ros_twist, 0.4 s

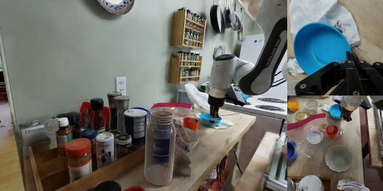R 339 20 42, 17 -30 -94, -47 81 -35, 4. Camera 64 763 315, 73 -65 -20, -67 -75 2

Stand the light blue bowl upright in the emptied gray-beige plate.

twist: {linear: {x: 0.002, y: 0.000, z: 0.034}, angular: {x: 0.00, y: 0.00, z: 0.00}}
gripper: {position: 0.000}
